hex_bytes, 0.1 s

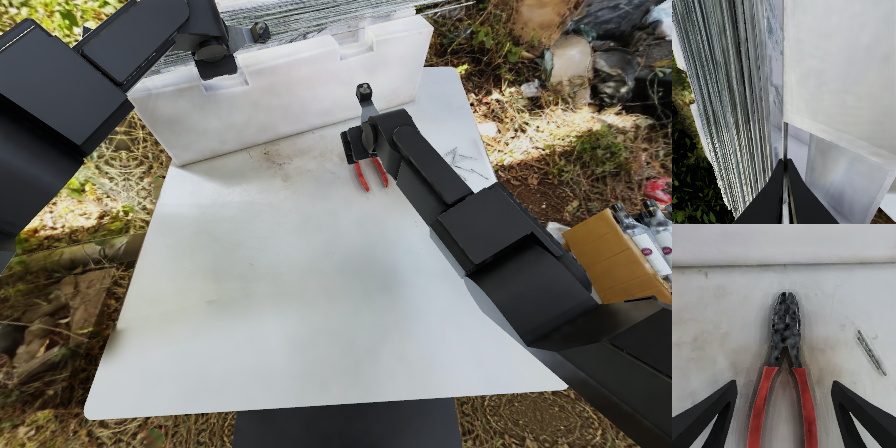R 63 502 491, -16 81 56, 95 -3 31, 74. L -242 353 577, -27 72 64, 27 69 -67, 3. Base. Camera 546, 0 87 50, 100 0 0

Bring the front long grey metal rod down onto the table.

80E8047EA8008008004128047E17DC8078047FCFFF800800800
